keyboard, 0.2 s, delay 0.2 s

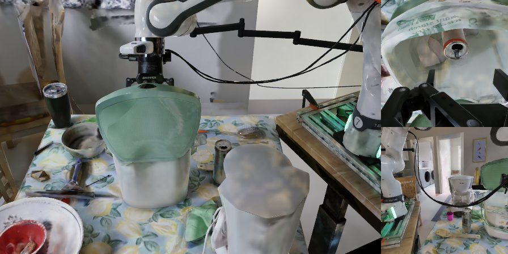R -120 737 1036, -1 90 -44, 100 2 1, 76. Camera 1010, 0 61 79, 100 0 0

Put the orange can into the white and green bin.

> f1 s1
